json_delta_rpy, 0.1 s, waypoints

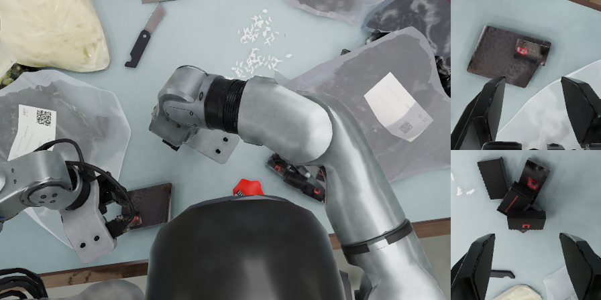R 272 71 59, 24 1 -97, -76 63 -19, 54. L 134 194 73, -22 -18 -96, -35 93 -10, 48. Camera 109 18 698, 16 -1 -99, -9 -100 0

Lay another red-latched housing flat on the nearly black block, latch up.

{"right": {"position": {"x": -0.1, "y": -0.1, "z": -0.1}, "rotation": {"roll": 0.4, "pitch": 0.2, "yaw": -0.1}, "grip": 0.68}, "left": {"position": {"x": 11.9, "y": 5.1, "z": 10.7}, "rotation": {"roll": -5.7, "pitch": 2.5, "yaw": 8.6}, "grip": 0.61}}
